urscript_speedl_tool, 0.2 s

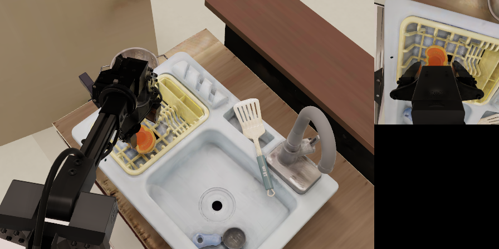R -80 649 349, -5 100 -3, 56 5 83, 55. Camera 746, 0 88 48, 100 0 0

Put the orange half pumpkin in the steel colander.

speedl(in_tool([0.003, 0.004, 0.025, 0.00, 0.00, 0.00]), a=5)
rq_move(0)
